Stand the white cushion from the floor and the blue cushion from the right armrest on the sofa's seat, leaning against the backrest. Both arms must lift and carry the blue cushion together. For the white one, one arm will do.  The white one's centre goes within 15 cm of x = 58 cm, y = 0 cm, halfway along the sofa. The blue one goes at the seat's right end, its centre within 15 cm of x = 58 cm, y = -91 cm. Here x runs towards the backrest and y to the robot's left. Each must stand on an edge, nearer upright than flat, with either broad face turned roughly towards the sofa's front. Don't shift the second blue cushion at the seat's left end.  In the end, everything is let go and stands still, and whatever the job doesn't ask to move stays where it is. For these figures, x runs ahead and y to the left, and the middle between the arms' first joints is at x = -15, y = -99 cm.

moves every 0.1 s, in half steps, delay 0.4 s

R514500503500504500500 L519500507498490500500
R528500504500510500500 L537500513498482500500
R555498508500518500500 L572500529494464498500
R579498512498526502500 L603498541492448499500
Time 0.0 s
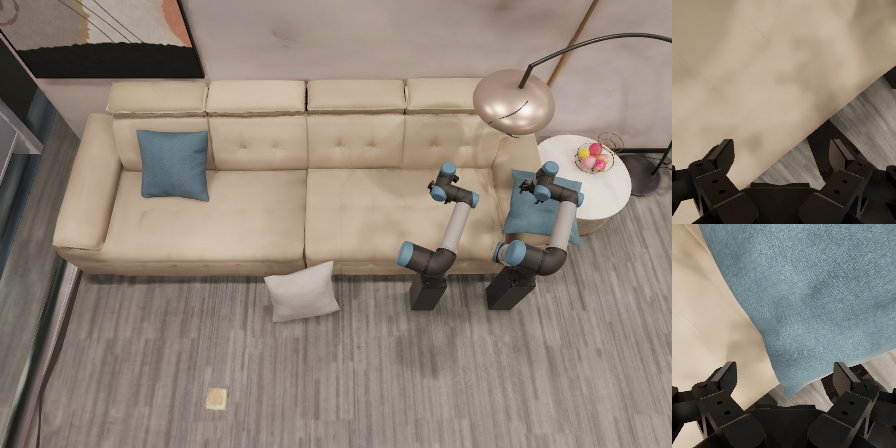C563 R767999576498600499575501434085 L644999575502600500576499434085

R609498516498536502500 L638498554490430497500
R632496521498544502500 L663498563488416497500
R648496524498552502500 L679498569486408497500
R660496525498556502500 L690500573484402497500
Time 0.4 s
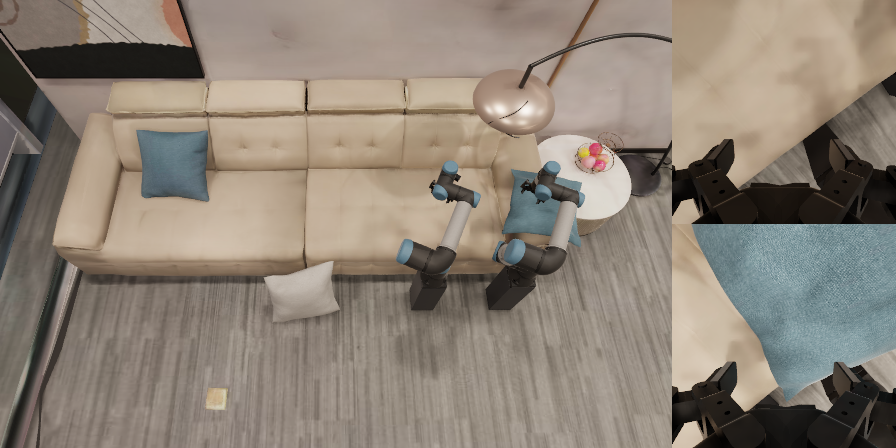C563 R770999577498600500573501431085 L648999576502600499580498440085

R666498526498558504500 L696502574484400497500
R668500526498558504500 L700502574484400497500
R670502526498558504500 L702504576484398497500
R670504526498558504500 L702506576484398495500
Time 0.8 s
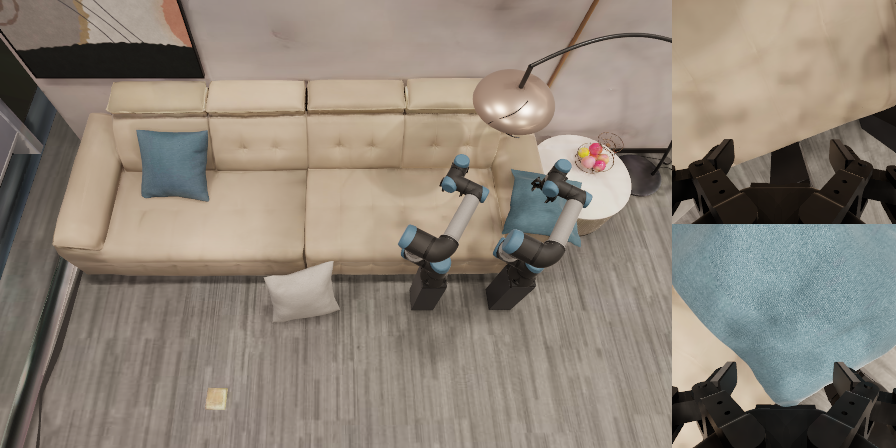C563 R785999579497600499560501420085 L666999584504600496595495469085

R670506526498558502500 L702508576484398495500
R670508526498558502500 L702510578484398495500
R670510526498558502500 L702512576484398497500
R672514526498558502500 L700514576484398497500
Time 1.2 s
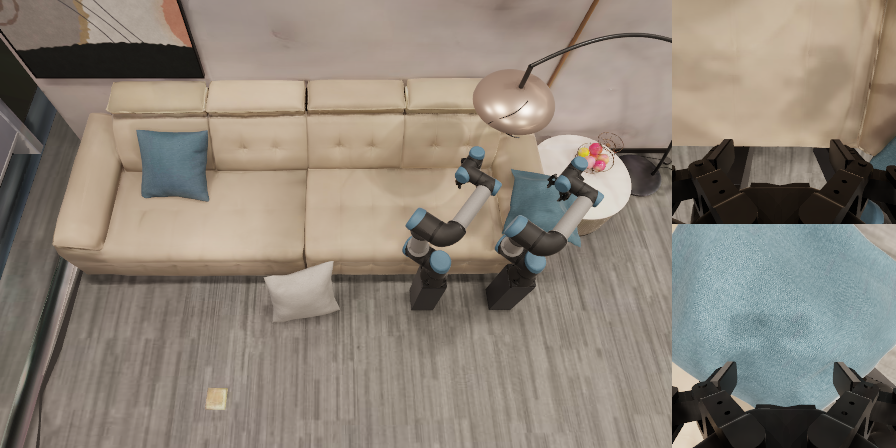C563 R805999582496600499539501408085 L690999593508599492599492511085

R670516524498556504500 L700516576484398497500
R670516524500556504500 L700516576484398497500
R656516523500552504500 L690516573484404497500
R644514522500548502500 L679516567486410497500
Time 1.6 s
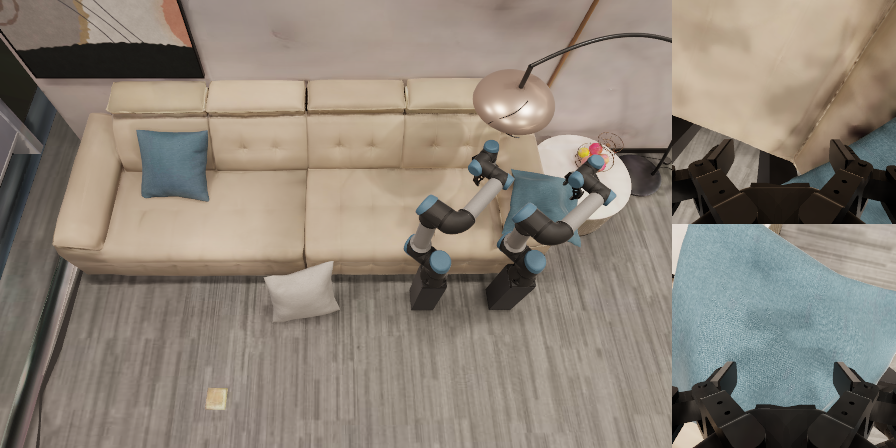C563 R825999586495600500516501401085 L714999603514599491585493552085

R620514518498540502500 L650514557488426497500
R597512515498534502500 L626514547490438497500
R565508509498522502500 L586510532494458498500
R540506505500514502500 L553508518496474498500
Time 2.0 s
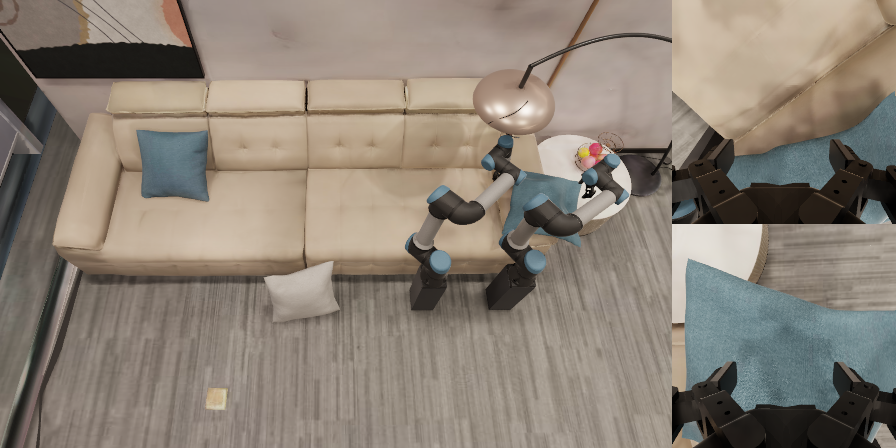C563 R845999589494600501493500400085 L737999612519598492556496583085

R522504502500508502500 L531508510498486500500
R510504501 L514506503498494500500
R504504500 L508506501
R502504500 L504506500
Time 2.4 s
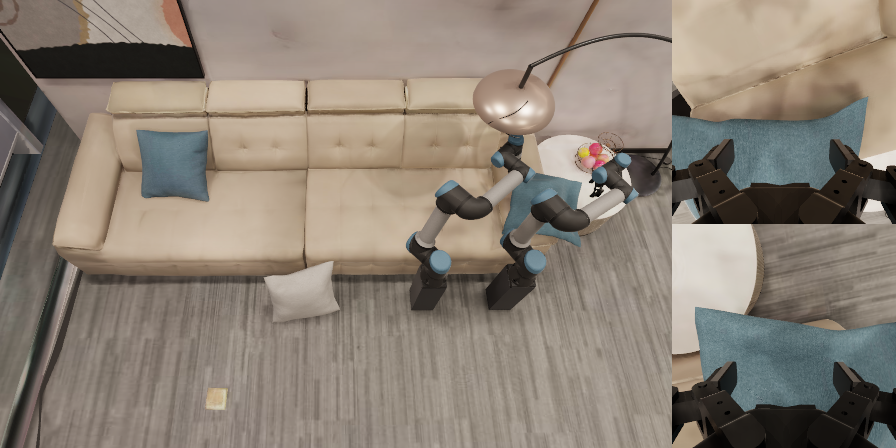C563 R857999591493600501480500402085 L752999618523597493533499594085

L502506500
L502506498
L502504498
L502504498
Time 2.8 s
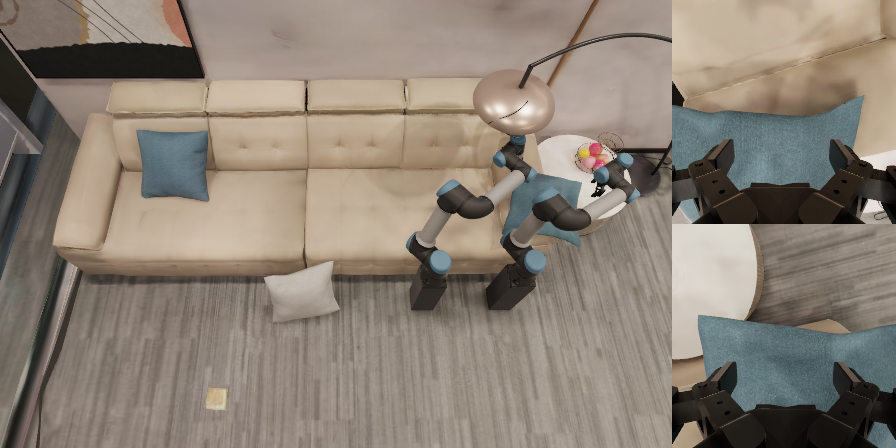C563 R859999591493600502477500403085 L755999619523597494528499596085

L502504498
L502504498
L502506498
L500506498
L500504500
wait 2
R506514502 L498520502500500502500
R512530501 L498536504500500504500
R526562502 L497570508501500508500
R538590503 L495600512501500510500
R550622504 L493634517503498514500
R561646506 L491660519503498518500
R561660506 L491674519503498518500
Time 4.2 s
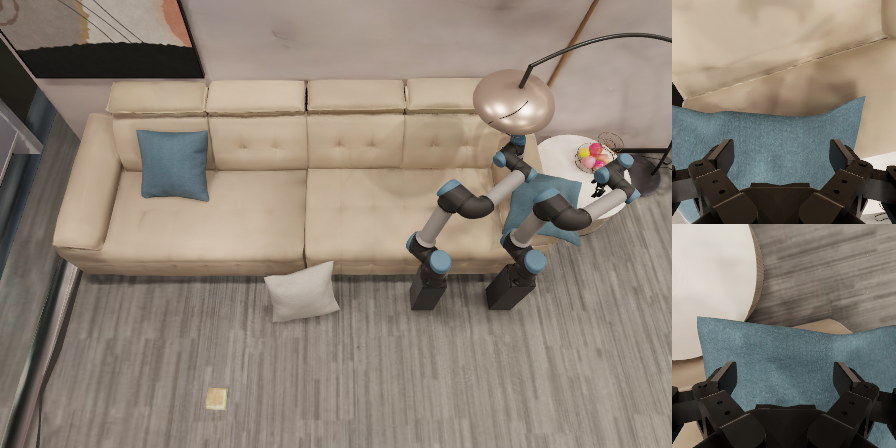C563 R860999591493600502476500403085 L755999619523597494528500596085

R559668506500498502500 L491682517503498518500
R544664503 L493674513503500512500
R530658502 L496666506503500510500
R510646501 L504650502
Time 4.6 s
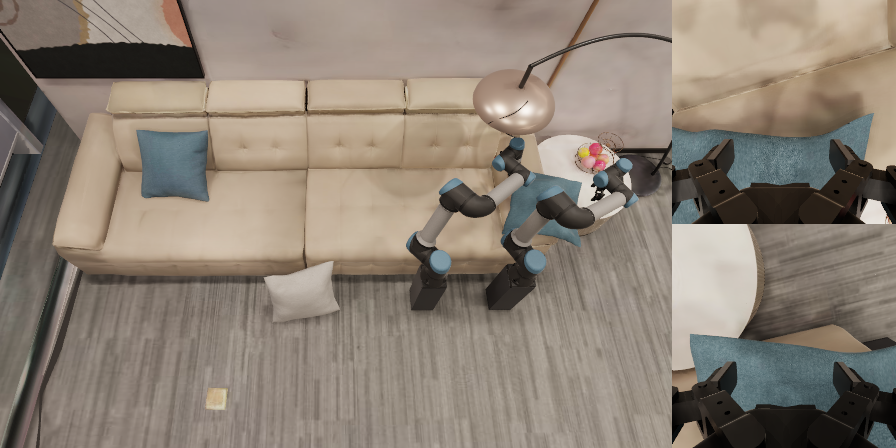C563 R865999592493600502476500403085 L755999621519598494528500596085

R494636502 L512638497
R476602506 L526604492
R463572509 L537572487
R459542509 L537544487
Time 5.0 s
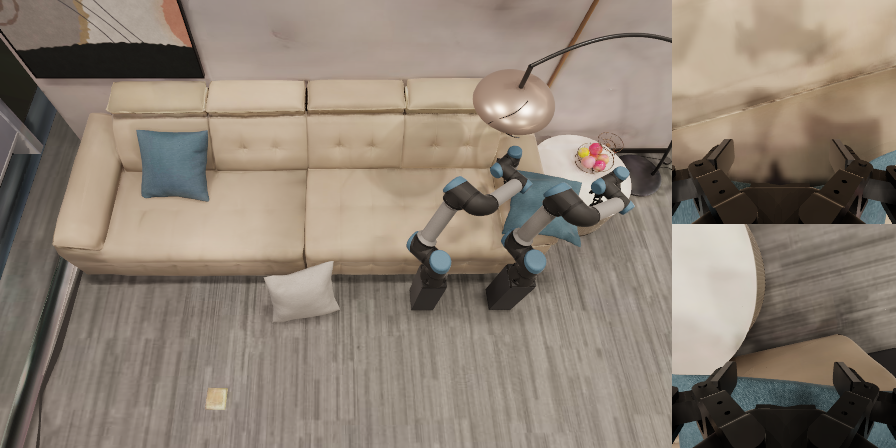C563 R872999593492600502477500403085 L754999623513599496527501596085

R459524509 L535524487
R469514508 L526514492
R478506506 L518506495
R486502503 L510504497
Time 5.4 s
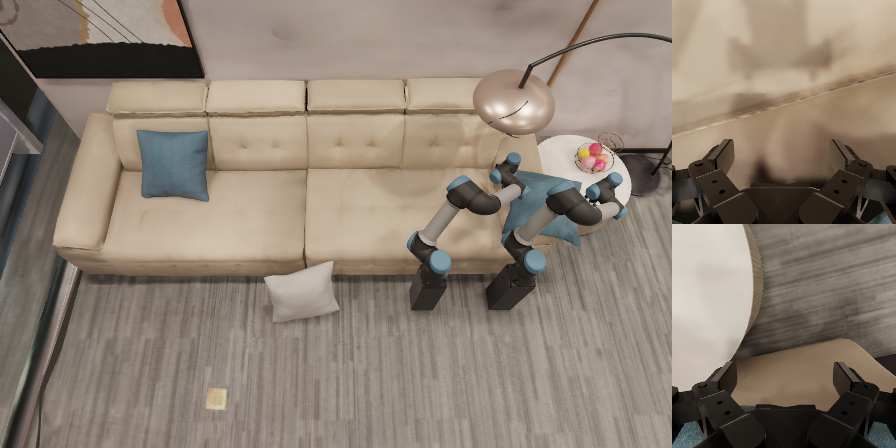C563 R870999593492600502477500403085 L757999622511599496527501596085

R490500503 L506502500
R492498503 L504502500
R492498503
R494498502
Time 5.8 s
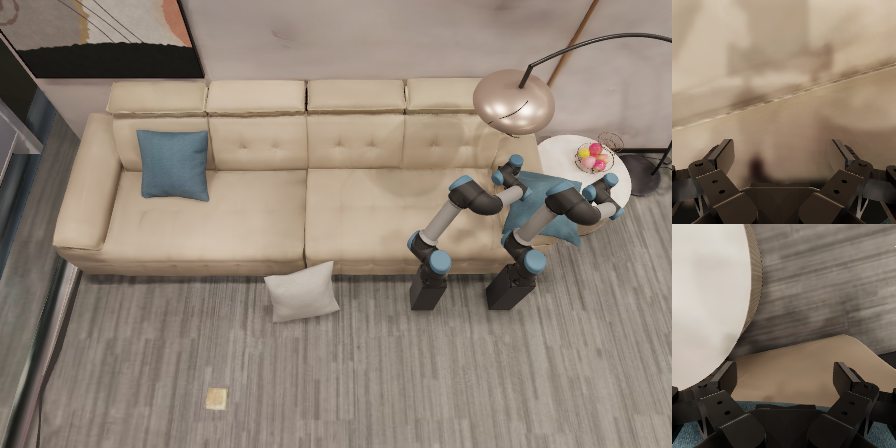C563 R867999594492600502477500403085 L761999621511599496527501596085

R494498502
R490498503 L506500498
R488498503 L508500497
R488498503 L508500497
R488498503 L508500497
R489498509 L506498502
R489496513 L507496508
R490490529 L506490522
R489484543 L505484538
R490480553 L505478548
R490478559 L504476554
R489484547 L505480542
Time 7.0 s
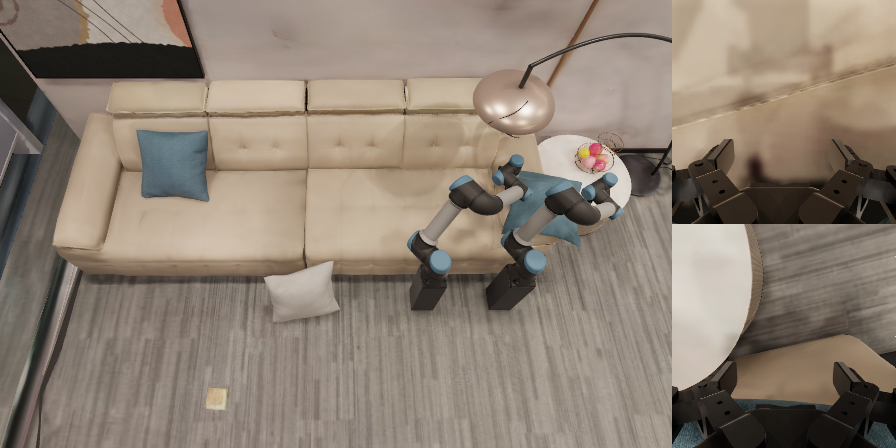C563 R866999594492600502476500403085 L761999622511599496527501596085

R490490535 L504486530
R489496521 L505490516
R489498513 L505494508
R491500509 L504496502
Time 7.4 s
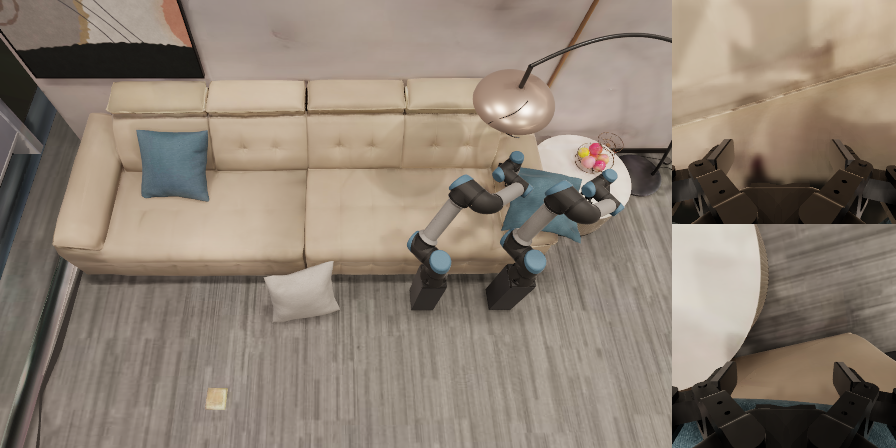C563 R866999600492600502476500403085 L761999627510599496527501596085

R490502507 L506496500
R490502505 L506498500
R490502505 L506498500
R485494517 L503488508
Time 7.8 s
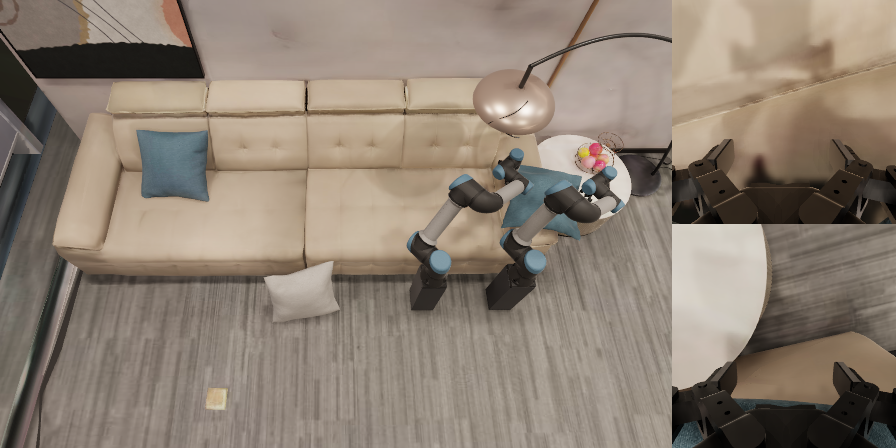C563 R866999602493600502476500403085 L761999630510599496527501596085

R478486528502498502500 L499480516502500498500
R469472548506496502500 L488462533506498498500
R463458567508494501500 L481446547508498497500
R448440592512492501500 L465426567512496497500
R438424613516492501500 L452406584516494497500
R413414627520490501500 L426394591520492497500
R393408636524488500500 L405388595524490496500
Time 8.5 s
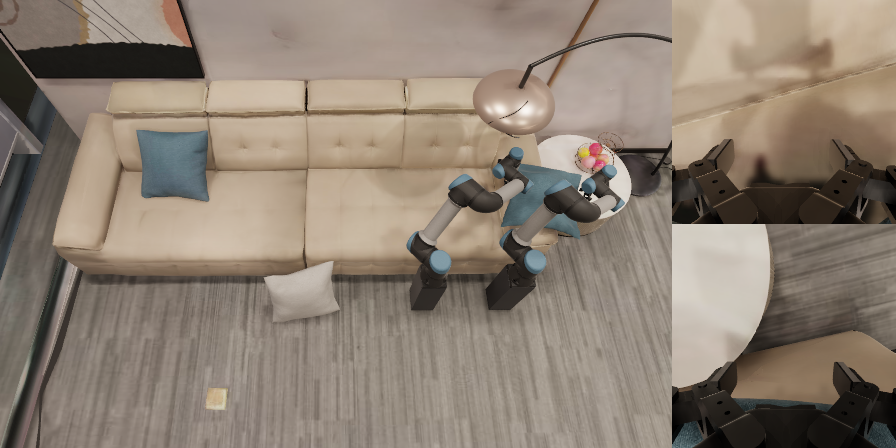C563 R865999605492600502477501403085 L760999632510599497526500597085

R369412636528488500500 L382392587528490496500
R351414631530486498500 L363398580530488496500
R338420624532486498500 L351406571532488494500
R328424619534484498500 L342412563534488494500
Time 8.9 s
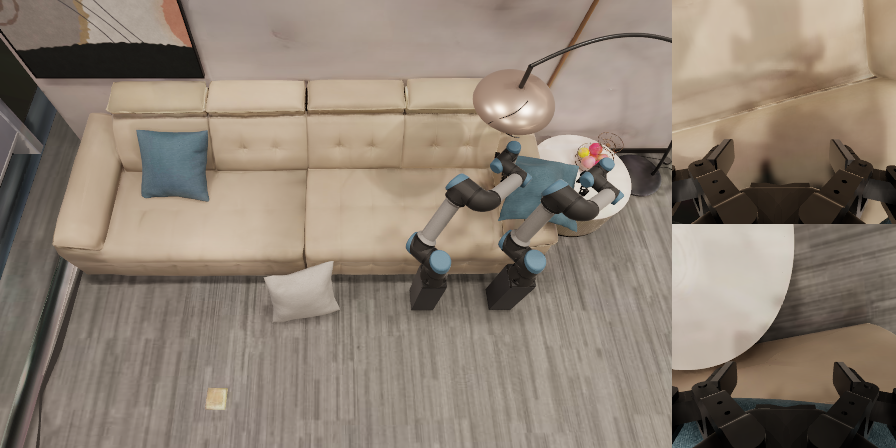C563 R860999617492599508479506402085 L754999641510599503524495597085

R322426613534484498500 L336418558534488494500
R319428609534484498500 L333420554534488496500
R317428607534484498500 L331422550534488496500
R315428605534484498500 L331424550534488496500
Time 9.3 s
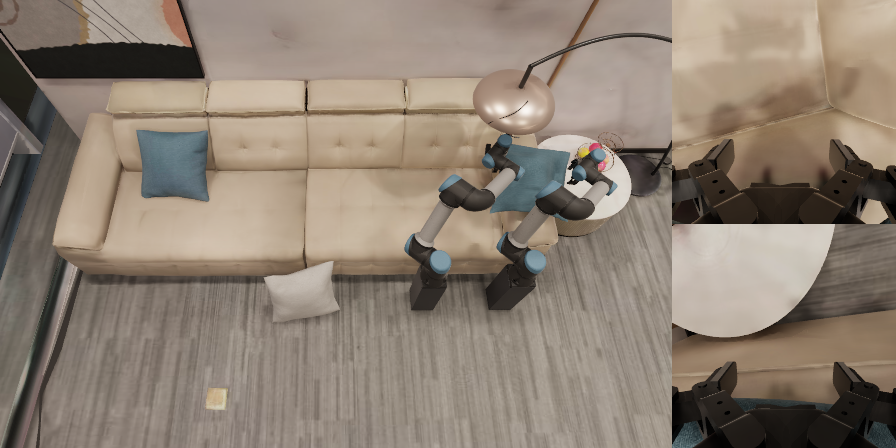C563 R847999630493598518483516403085 L740999650511599513519485597085

R315430603534484500500 L331428550536488495500
R315432601534484500500 L333432552536488495500
R315436599536486499500 L335436554536490495500
R314442595536488499500 L336440556536490495500
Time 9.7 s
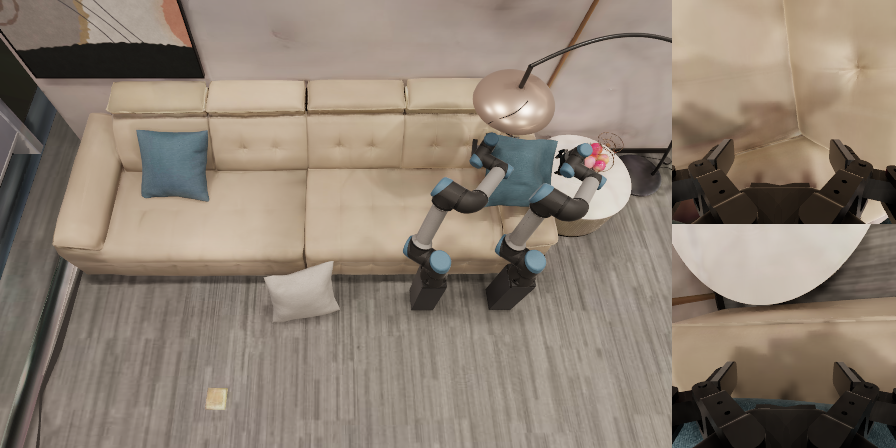C563 R825999646493594532490531406085 L717999659511595529513470595085

R316448593536490499500 L338448562538492497500
R318456591538490501500 L340452564538494497500
R320468589538492501500 L345460569540496499500
R324478585538494503500 L347466573540498499500
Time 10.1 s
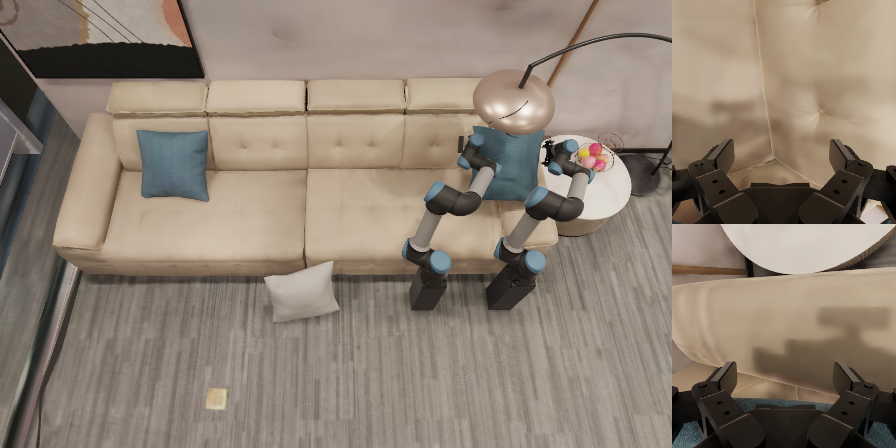C563 R808999657492590543495543410085 L699999664511591541508458591085

R327490582538496503500 L353476579540502501500
R333500578538498503500 L357484582540504501500
R339514574538502505500 L366494586540506503500
R345526569540504505500 L372502589540508503500
